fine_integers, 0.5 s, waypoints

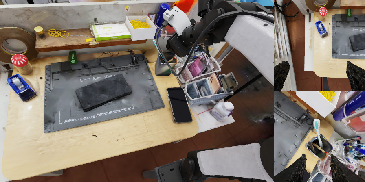R 395 -278 208, 59 3 -81, 48 -82 32, 41. L 274 285 327, 50 2 -87, -1 -100 -2, 94. Camera 53 2 565, 45 -25 -86, -27 -95 13
39511,-27848,20838,27056,8754,8945,4070,27408,28500,32727,-30165,183,-8048,9400

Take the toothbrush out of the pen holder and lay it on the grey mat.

44793,-26875,16083,25502,11378,9680,3961,27407,28500,32728,-30165,183,-8048,9400
